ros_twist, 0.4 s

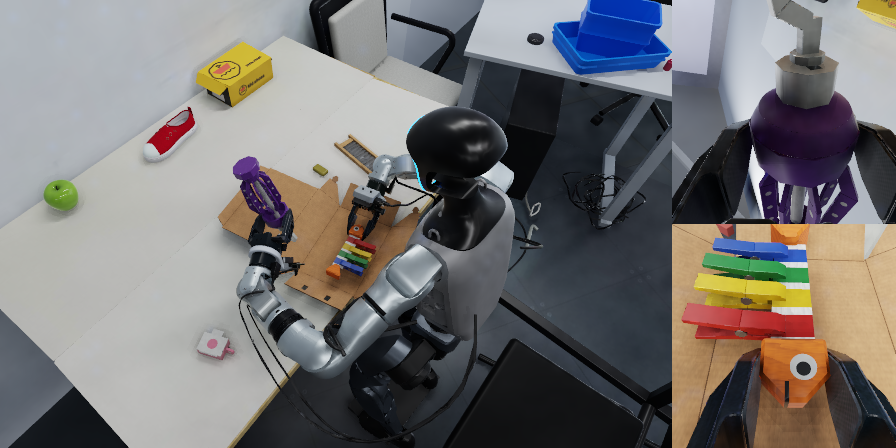R 219 -17 41, -17 84 -52, 98 21 1, 34. L 315 141 196, 50 -87 5, 82 45 -36, 57. Camera -145 516 958, 37 -46 -81, -78 -63 0

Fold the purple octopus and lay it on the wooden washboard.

right_twist: {linear: {x: 0.000, y: 0.000, z: 0.000}, angular: {x: 0.00, y: 0.00, z: 0.00}}
right_gripper: {position: 0.020}
left_twist: {linear: {x: 0.002, y: 0.010, z: -0.002}, angular: {x: 0.04, y: -0.09, z: 0.04}}
left_gripper: {position: 0.040}
